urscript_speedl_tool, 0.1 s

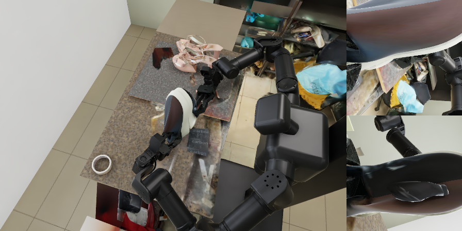R 110 924 567, -46 3 -89, -83 34 44, 14. L 22 910 455, 58 34 74, 76 10 -64, 22. Camera 1101, 0 86 51, 100 0 0

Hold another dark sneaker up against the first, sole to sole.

speedl(in_tool([0.000, 0.000, 0.000, 0.00, 0.00, 0.00]), a=5) # right
rq_move(255) # right
speedl(in_tool([0.000, 0.000, 0.000, 0.00, 0.00, 0.00]), a=5) # left
rq_move(255) # left
